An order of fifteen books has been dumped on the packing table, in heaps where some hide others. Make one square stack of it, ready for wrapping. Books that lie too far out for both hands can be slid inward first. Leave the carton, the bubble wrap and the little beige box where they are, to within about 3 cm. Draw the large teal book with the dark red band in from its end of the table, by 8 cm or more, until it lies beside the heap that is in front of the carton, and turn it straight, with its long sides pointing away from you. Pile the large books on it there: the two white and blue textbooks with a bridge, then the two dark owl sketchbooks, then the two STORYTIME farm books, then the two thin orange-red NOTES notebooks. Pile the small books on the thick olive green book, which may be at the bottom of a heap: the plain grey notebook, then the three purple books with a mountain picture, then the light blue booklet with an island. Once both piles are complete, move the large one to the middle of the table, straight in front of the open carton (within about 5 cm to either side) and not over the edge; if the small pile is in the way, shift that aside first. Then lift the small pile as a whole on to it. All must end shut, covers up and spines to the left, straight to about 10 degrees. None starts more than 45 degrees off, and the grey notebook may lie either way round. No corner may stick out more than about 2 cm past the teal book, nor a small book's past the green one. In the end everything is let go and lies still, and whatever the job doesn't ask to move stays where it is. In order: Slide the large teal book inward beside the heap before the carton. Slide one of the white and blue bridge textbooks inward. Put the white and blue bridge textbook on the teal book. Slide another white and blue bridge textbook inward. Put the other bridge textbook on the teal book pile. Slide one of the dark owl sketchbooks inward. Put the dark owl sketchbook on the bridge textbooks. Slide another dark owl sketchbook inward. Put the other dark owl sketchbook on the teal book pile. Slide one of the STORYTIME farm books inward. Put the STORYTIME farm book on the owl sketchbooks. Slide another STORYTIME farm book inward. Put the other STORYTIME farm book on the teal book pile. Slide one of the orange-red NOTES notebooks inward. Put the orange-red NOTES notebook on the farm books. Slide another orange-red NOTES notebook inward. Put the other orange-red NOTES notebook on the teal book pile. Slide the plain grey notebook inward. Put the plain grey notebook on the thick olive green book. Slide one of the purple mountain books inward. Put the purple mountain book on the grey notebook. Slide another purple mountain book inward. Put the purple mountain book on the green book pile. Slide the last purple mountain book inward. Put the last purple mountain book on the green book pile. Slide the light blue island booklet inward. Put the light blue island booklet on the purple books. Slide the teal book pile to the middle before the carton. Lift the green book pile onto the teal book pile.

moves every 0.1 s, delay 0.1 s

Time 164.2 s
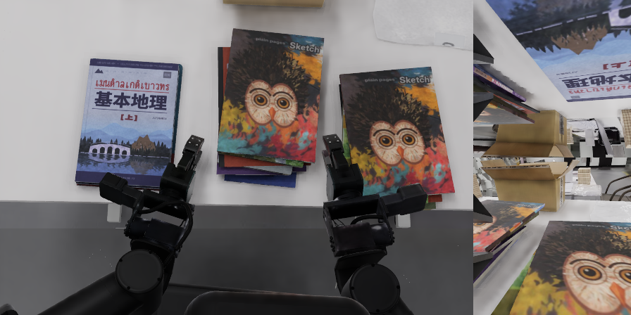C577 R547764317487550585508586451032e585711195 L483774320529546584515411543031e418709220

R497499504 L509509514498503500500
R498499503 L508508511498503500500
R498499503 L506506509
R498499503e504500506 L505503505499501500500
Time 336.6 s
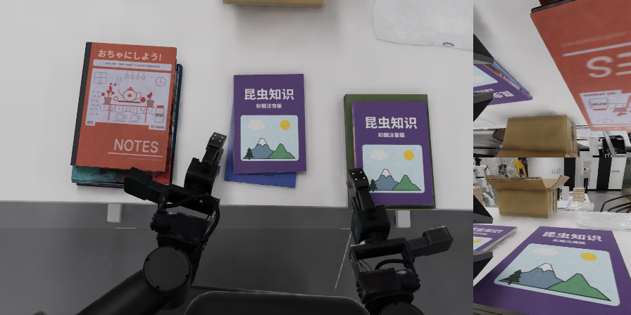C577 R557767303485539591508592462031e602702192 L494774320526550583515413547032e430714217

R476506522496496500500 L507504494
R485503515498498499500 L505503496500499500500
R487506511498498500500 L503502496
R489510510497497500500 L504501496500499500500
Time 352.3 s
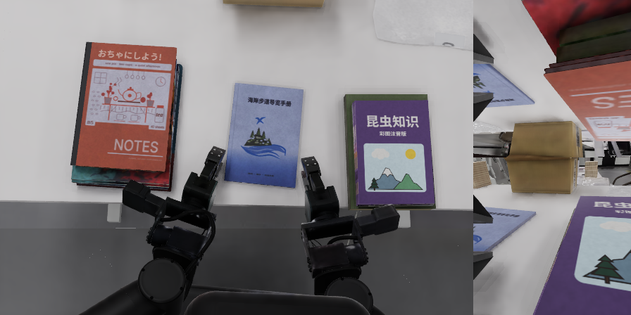C577 R538777309485550585509587451031e586712200 L493778314530549582516413547032e426713216

R501509500 L499509500
R500517500 L499518500
R496511501 L504512500
R492502501 L509501501
R491499501 L510500500
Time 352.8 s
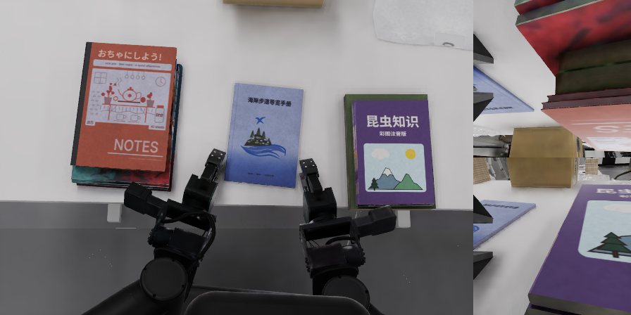C577 R537782309485550585509587451031e584712201 L493782314530549582516413546032e428713217

R491500500 L510500500
R494500496 L508500495
R495500492 L508500489
R497500480500497501500 L509500475499499500500
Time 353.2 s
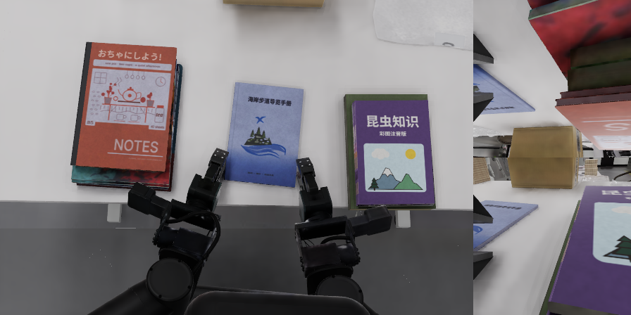C577 R536782309486550586509587451031e583713201 L494782314528549582516413546032e430714216

R498500470500495501500 L510500464499498499500
R500501465499495500500 L512501459499498498500
R499500466499495500500 L511500460499497499500
R499500471500496501500 L511501465
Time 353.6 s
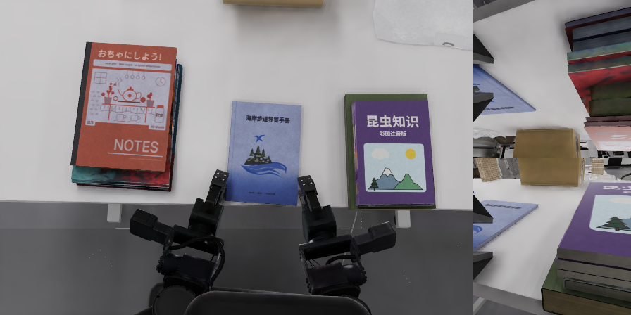C577 R536782299482550585512587451031e587710195 L495782301524549584515413547032e430713208

R498500476500497501500 L511501471499499498500
R496500485 L508500483e507498487
R496499493 L508500492
R502499496 L499500497
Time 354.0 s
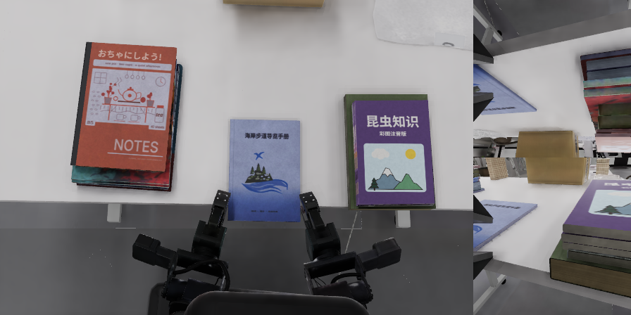C577 R537782292480550584513587452031e590708191 L496782293522549584513413547031e432712202

R509498497 L492499497
R508497494507499503500 L491492507
R506498490515500504500 L493485518500502501500
R503506484515500504500 L496484527501503500500
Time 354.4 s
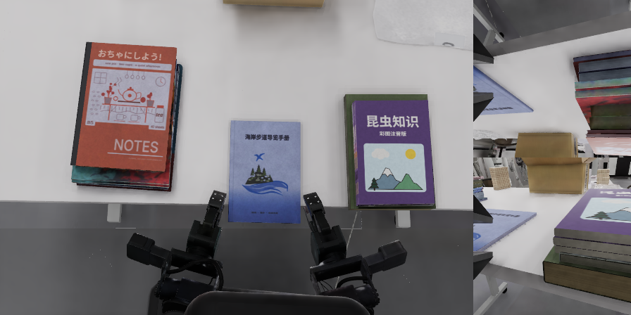C577 R539780291477541588511591460031e592707190 L494780294524551583513414549031e429711202

R502508485514501505500 L494488530501503500500
R503510489515501505500 L494492531501503500500
R502513491515500504500 L494492532
R502514496515500504500 L494494532501502500500
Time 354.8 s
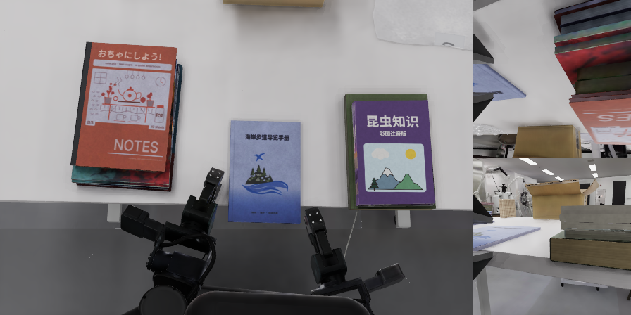C577 R539782286475517595504598483031e586709189 L492777305528550582515414548031e425711209

R502513500516501505500 L494495531501503500500
R487508503509501502500 L495496520
R475504505 L497497509
R472499503 L501500501
